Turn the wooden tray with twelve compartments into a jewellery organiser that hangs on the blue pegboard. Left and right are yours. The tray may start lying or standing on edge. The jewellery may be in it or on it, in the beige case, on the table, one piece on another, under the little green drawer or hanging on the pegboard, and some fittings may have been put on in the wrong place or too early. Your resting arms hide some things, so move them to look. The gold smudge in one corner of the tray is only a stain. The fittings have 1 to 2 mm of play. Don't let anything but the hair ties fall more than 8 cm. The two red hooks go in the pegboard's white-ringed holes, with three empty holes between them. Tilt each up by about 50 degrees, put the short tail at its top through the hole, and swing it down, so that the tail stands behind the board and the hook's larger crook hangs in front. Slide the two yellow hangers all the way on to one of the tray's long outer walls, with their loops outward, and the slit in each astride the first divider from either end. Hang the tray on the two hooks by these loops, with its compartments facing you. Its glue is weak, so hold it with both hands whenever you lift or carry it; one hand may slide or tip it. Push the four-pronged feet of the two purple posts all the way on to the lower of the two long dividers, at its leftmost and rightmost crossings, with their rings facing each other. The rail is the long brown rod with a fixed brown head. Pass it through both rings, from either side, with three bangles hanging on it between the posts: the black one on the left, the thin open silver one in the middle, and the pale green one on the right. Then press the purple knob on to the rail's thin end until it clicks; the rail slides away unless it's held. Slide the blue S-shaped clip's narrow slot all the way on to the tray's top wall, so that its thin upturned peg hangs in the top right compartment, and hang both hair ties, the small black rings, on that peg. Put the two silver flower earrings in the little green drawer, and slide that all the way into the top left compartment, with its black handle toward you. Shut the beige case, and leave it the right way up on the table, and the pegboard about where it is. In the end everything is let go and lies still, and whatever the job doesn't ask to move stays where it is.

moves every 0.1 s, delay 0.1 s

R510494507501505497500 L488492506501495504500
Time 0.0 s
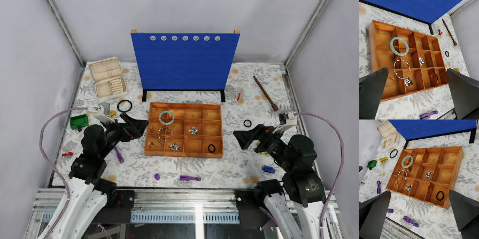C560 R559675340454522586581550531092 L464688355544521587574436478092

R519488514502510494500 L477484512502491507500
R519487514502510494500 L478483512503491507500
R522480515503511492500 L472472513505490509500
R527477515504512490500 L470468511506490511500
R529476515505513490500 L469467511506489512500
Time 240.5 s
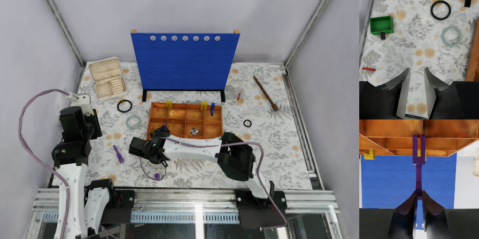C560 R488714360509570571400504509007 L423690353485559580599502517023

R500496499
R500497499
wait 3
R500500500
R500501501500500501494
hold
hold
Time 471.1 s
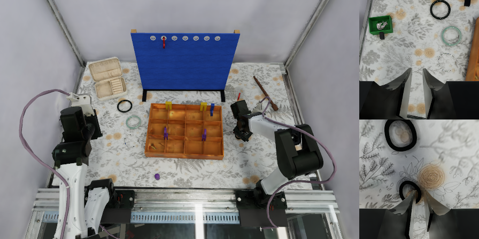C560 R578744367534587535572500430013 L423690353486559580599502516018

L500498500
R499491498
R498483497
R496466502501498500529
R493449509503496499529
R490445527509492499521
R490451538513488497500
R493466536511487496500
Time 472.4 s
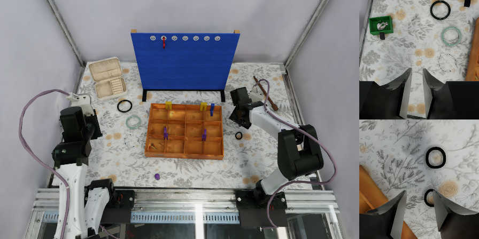C560 R574730382529581550585502447042 L423690353486559580599502516018

R499476557519488491500
R501477558519489491500
R503478557519491491500
R504478555518493492500
R504478550517494493500
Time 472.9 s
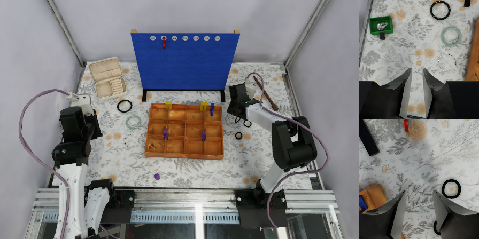C560 R574732397527572563592500461042 L423690353486559580599502516018

R503476540515496495500
R503477535514497496500
R504480530513499497500
R504484529512499497500
R504485527511500498500
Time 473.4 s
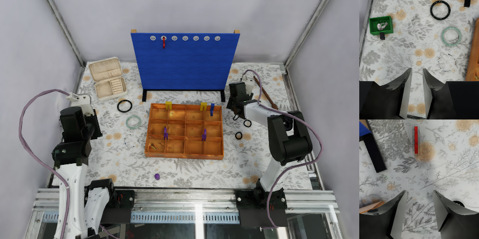C560 R574732404527567569594498466042 L423690353486559580599502516018

R504485525510500498500
R504485524510500498500
R504485524510500498500
R503484523509500499500
R503482521509501499500
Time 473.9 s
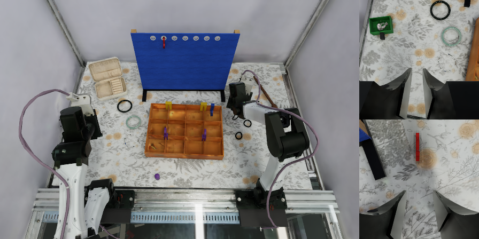C560 R575735406527565571594497467042 L423690353486559580599502516018

R502480519509501500500
R501478518509501500500
R501478518509501500500
R501478517508501500500
R501479517508501500500
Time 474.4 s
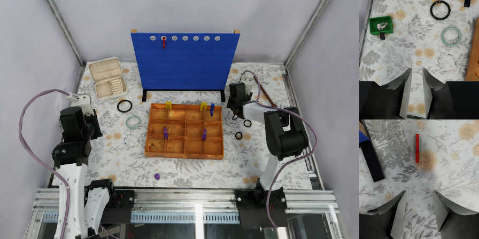C560 R575735407527565571594497467042 L423690353486559580599502516018

R501479517508501500500
R501479517508501500500
R501480516508501500500
R501480516508501500500
R501480516508501500500
R501480516508501500500
R501480516508501500500
R502481515508501500500
R502485511506501499500
R502491505503500499500
R501495502
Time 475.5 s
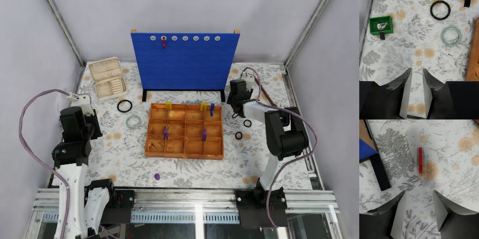C560 R575731411527561575594499466042 L423690353486559580599502516018

R500495502
R500495502
R500495502
R500496501
R501497501
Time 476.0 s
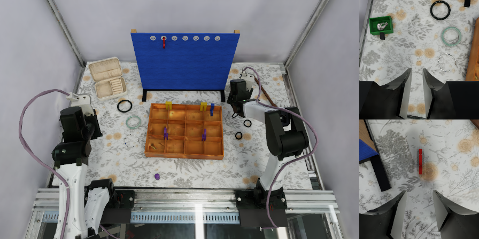C560 R575731411528560575594499466042 L423690353486559580599502516018

R501497501
R500497501
R500497501
R500496501
R502501505
R503505509
R503507509
R502510509
R501509507
R500507508
R500506508501500501500
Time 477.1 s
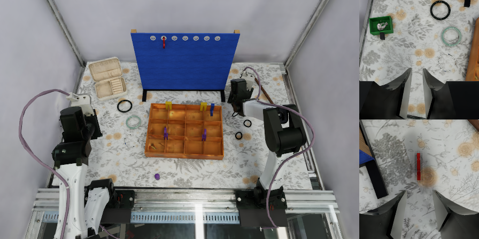C560 R577734414529560575594498465042 L423690353486559580599502516018

R500506508
R500507508
R500507507
R499505505
R498503503
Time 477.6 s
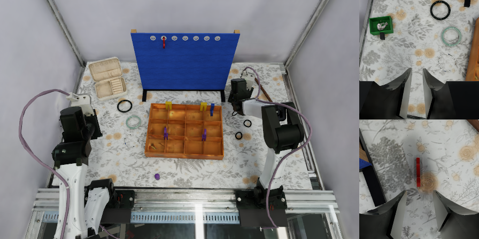C560 R578736416530560575593499464042 L423690353486558580599502516018

R497501502
R497501502
R497501501
R497501501
R497502500
R497502500
R497502500
R497502500
R497502500
R497502500
R497502500
R497502500
R497502500
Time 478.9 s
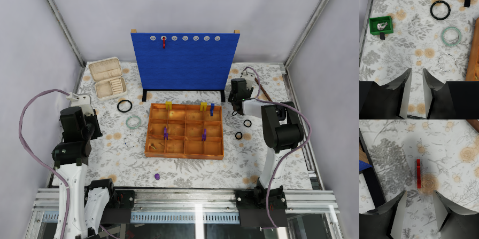C560 R578736417529559575593499464042 L423690353486558580599502516018

R498502500
hold
hold
hold
hold
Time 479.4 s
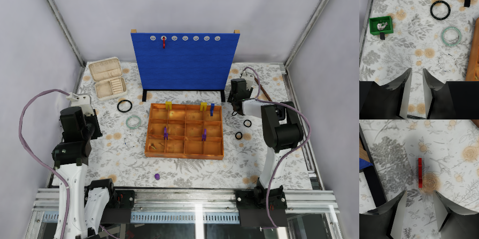C560 R578736417528560575594500465042 L423690353486558580599502516018

R501503503
R503506506
R503508507
R504509506
R505507506
R504505507
R504504507
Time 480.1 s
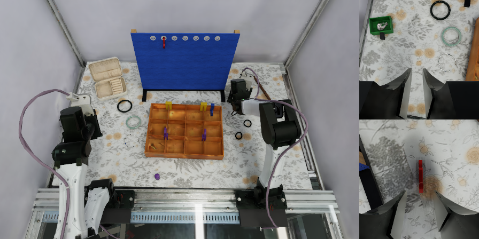C560 R578740419528560575594499465042 L423690353486558580599502516018

R504505507
R503503504
R502502503
R502500501
R502499501
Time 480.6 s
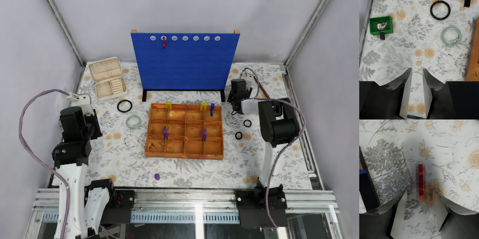C560 R579742421528560575594500465042 L423690353486558580599502516018

R502499501
hold
hold
hold
hold
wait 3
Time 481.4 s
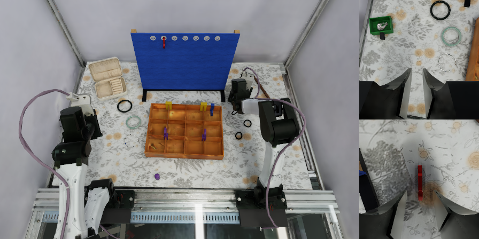C560 R579741421528560575594500465042 L423690353486558580599502516018

hold
hold
R499500500501500500460
R499500500501500500460
R499500499500500500473
R500501498
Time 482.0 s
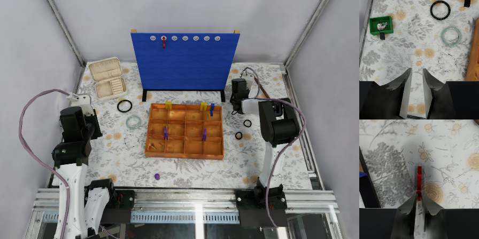C560 R579741421528559576594500465006 L423690353486558580599502516018

R500501498500500500495
R500502498499500500495
R500501498
R500501498
R500501498
R500501498
R500501498
R500501498
R500501498
R500501498
R500501498
R500501498
R500501498
R500501498
R500501498
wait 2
R500492499
R500482499
R499463497
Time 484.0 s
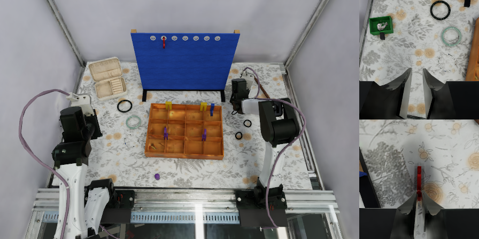C560 R579741421528560575594500465006 L423690353486558580599502516018

R498445495501499500495
R496426490503499500495
R495414487505498500495
R495416477505498499495
R494425468503498499495
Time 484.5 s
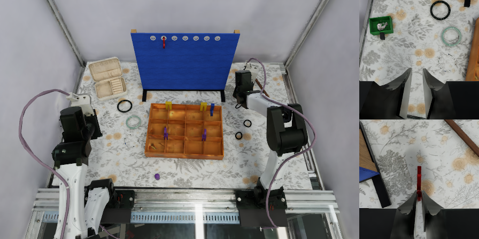C560 R580719418528558576594501465006 L423690353486558580599502516018

R492435458501497498495
R491440454500496497495
R487443452501495496495
R483445451503494496495
R470451457506492495495
